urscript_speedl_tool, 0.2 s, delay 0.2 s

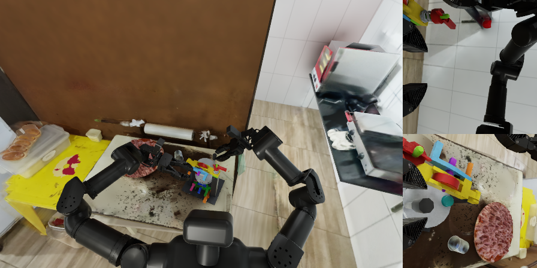R 105 864 641, -70 71 6, 10 1 100, 39. L -47 816 494, 91 27 -31, -28 -15 -95, 44. Camera 1207, 1 73 68, 100 -2 0

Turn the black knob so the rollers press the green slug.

speedl(in_tool([0.002, -0.004, 0.011, 0.02, 0.00, 0.00]), a=5) # right
rq_move(159) # right
speedl(in_tool([0.000, 0.000, 0.000, 0.00, 0.00, 0.00]), a=5) # left
rq_move(146) # left
